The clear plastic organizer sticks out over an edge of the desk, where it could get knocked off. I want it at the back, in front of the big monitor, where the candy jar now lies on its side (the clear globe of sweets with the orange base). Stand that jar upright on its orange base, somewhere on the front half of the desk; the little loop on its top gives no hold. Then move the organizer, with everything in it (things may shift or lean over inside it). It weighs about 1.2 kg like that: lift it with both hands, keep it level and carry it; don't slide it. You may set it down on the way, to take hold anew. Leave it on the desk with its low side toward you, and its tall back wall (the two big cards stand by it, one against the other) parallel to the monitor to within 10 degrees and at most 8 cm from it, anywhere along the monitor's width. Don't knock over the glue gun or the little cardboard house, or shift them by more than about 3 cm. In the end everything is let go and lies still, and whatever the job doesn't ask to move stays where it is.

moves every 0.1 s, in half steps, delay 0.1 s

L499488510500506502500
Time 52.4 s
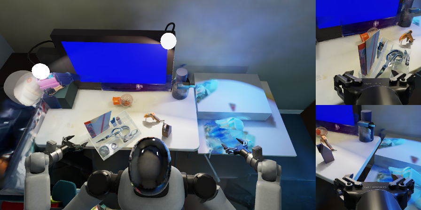C556 R608773365469556577593501537102e604738222 L383774369534560572591499458102e380739229

L498476518501514504500
L490458543503524508500e437438552
L486448563505530511500e421426578
L488450577504532515500
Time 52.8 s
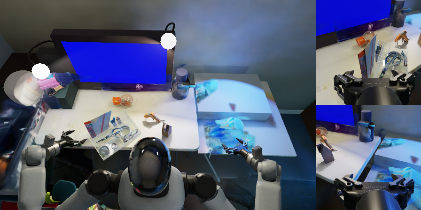C556 R608773365469556577593501537102e604738222 L383768375541561568584504446102e372733237

L487452585504532517500
L497456596504530519500
L500462603503528521500
L510474606503526525500
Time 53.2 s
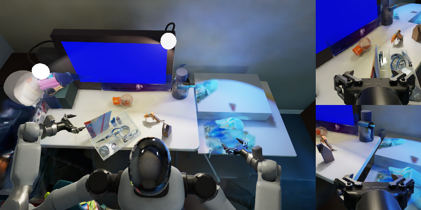C556 R608773365469556577593501537102e604738222 L383759391548564560570514430102e358726258

L516480609503524525500
L528492607501522524495
L530502607501520526495
L539516602498518528495
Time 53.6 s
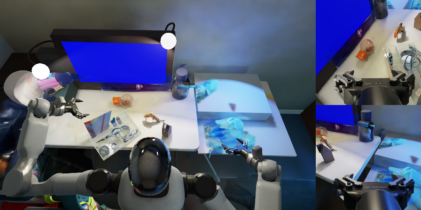C556 R608773365469556577593501537102e604738222 L388756415545574551549528417100e352722290

L543522599498516530500
L550534591496514530500
L553542588494512529500
L556554580492510531500e543466615
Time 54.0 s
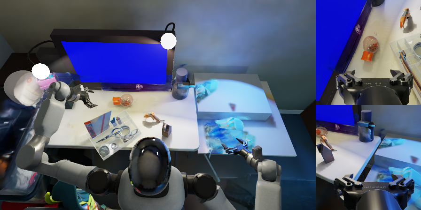C556 R608773365469556577593501537102e604738222 L397760434534582546533535413096e355721314

L556558576492510533500e552460610
L551566571489508535494
L554570568488506533494
L553576559486504532500
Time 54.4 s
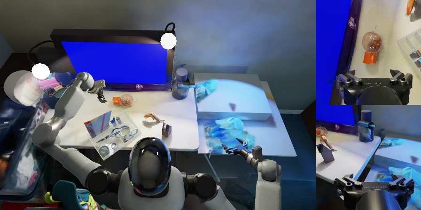C556 R608773365469556577593501537102e604738222 L411774452514592538516536408093e368714340

L551584553483502534500
L541580544484502530500e601482590
L529574536486500526500e599484576
L503548527491498519500
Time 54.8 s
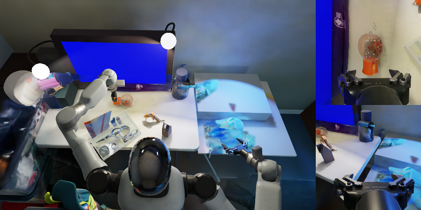C556 R608773365469556577593501537102e604738222 L422790461494596527505527404091e387712360

L500532516494498511500
L491516505497498506500
L496508499
L496502499
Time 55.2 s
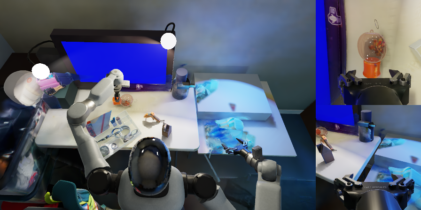C556 R608773365469556577593501537102e604738222 L423796464487596524504525403091e396712366

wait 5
L496514503
L493528505
L492552511
L494564515
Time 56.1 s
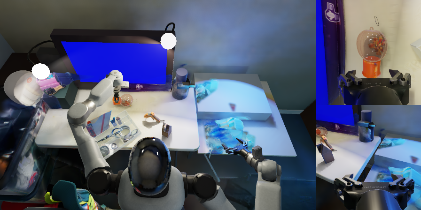C556 R608773365469556577593501537102e604738222 L421800465486596524504525403091e396713367

L494570515e522520513
L496564518e524516513
L492544515
L495530507
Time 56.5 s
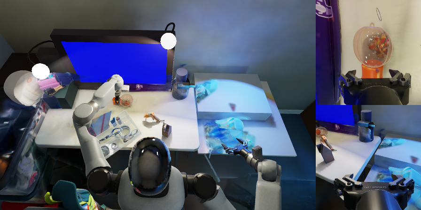C556 R608773365469556577593501537102e604738222 L420813468486596524504524403091e400718369

L499512506500500498460
L504504503500500498460
L506500503500500500460
L506500501500500500460
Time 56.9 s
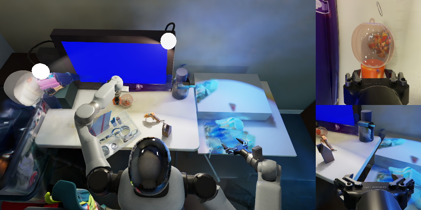C556 R608773365469556577593501537102e604738222 L419816469486596524504524403066e401720370

L506498501500500498460
L504498501500500498460
hold
L504500501
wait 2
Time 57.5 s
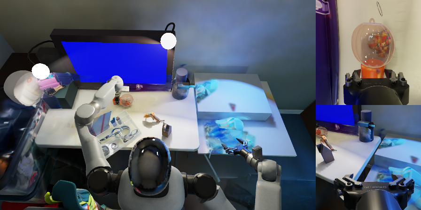C556 R608773365469556577593501537102e604738222 L419816469487596523504524403066e401720370

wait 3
L500486500
L500474500
L500454502
L498444502
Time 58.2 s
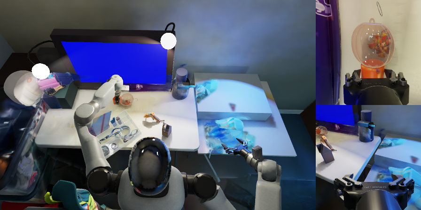C556 R608773365469556577593501537102e604738222 L420813469488596523504524403066e400718369

L496454501
L496470501e502470498
L494490499e504478501
L496494501
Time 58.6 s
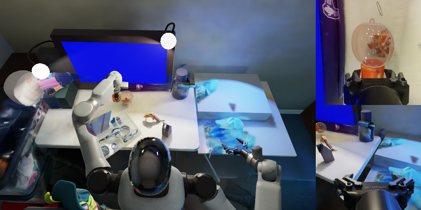C556 R608773365469556577593501537102e604738222 L420806469488597523505524403066e400714369

hold
hold
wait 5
L491498495505498495490
L481496489508496489490
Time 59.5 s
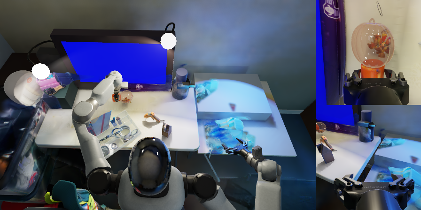C556 R608773365469556577593501537102e604738222 L420805469487596524504524403066e400712369

L462494479513490480490
L461490473518488470490
L454490466518486468490
L460492464518486470490
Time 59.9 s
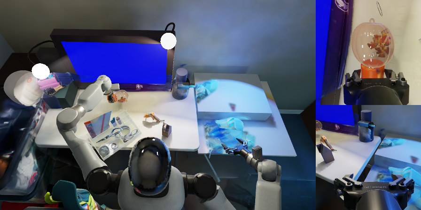C556 R608773365469556577593501537102e604738222 L411803465501594534517534407066e382714356

L463492463516486470490e423512415
L458490464516486470490e433510412
L452490465516484472490
L452490463516482470490
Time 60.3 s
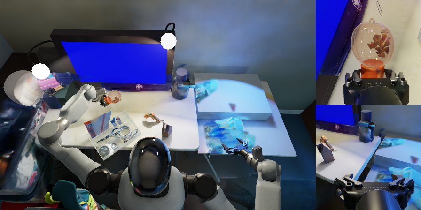C556 R608773365469556577593501537102e604738222 L401801459516587547536539415066e366717338

L454490464516480470490
L448490463516480472490
L451490461514480474490
L447488461514478474490e475500416
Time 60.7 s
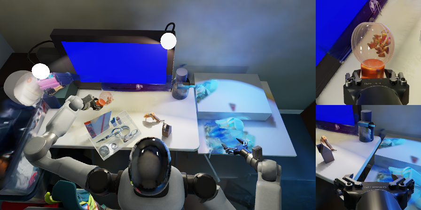C556 R608773365469556577593501537102e604738222 L392799452525577558554539425066e357721321

L449488461516478474490
L445492458516478474490
L445494456514476474490
L442496454513476476490
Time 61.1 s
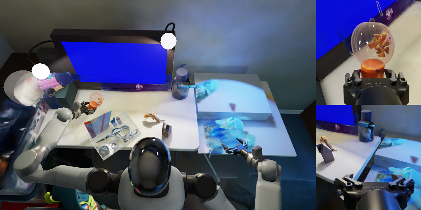C556 R608773365469556577593501537102e604738222 L379795444528563573575532443066e353722302

L444496454513476478490
L442498452513474478490
L442498450515474478490
L440504448515474478490e506518426
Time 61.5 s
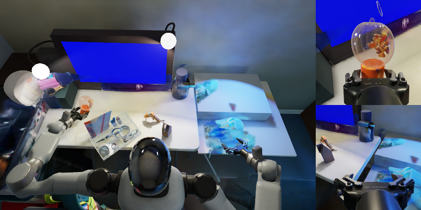C556 R608773365469556577593501537102e604738222 L366794435523549584589523462066e352722287

L443512446513472478490e509524433
L444514448515472478490
L456534454517474480490
L461556459515472482490
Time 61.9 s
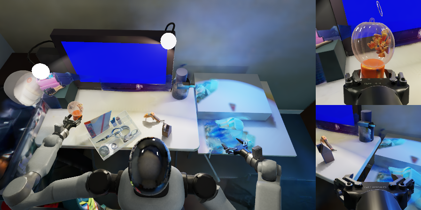C556 R608773365469556577593501537102e604738222 L354796425512536593598511483066e353725276

L480568469510476483490
L492564485512480485490
L501550496507490493490
L499544496
